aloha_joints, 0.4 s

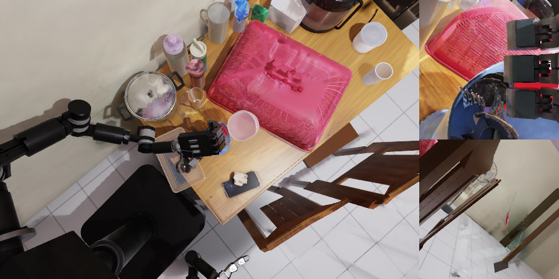R joints 96 -74 -122 -49 87 -127 -9, 342 -470 185, 93 -1 -35, 2 100 1, 114, tips -112 -40 144, -162 -174 130, -136 -195 131, -110 -214 123. L joints -137 -69 -8 49 -76 41 -125, 619 26 165, 53 22 -82, 85 -8 53, 20, tips -110 69 128, -93 93 123, -70 111 123, -48 130 116. Camera 507 -60 1286, 8 8 -99, 69 -72 0
[-2.388, -1.209, -0.139, 0.862, -1.321, 0.719, -2.175, 0.17, -0.110, 0.069, 0.128, -0.093, 0.093, 0.123, -0.070, 0.111, 0.123, -0.048, 0.130, 0.116, 1.674, -1.288, -2.134, -0.859, 1.524, -2.215, -0.154, 1.00, -0.112, -0.040, 0.144, -0.162, -0.174, 0.130, -0.136, -0.195, 0.131, -0.110, -0.214, 0.123]

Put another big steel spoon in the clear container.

[-2.383, -1.204, -0.154, 0.882, -1.354, 0.696, -2.157, 0.17, -0.110, 0.069, 0.128, -0.093, 0.093, 0.123, -0.069, 0.111, 0.123, -0.047, 0.130, 0.116, 1.674, -1.288, -2.134, -0.859, 1.524, -2.215, -0.154, 1.00, -0.112, -0.040, 0.144, -0.162, -0.174, 0.131, -0.136, -0.195, 0.131, -0.109, -0.214, 0.123]
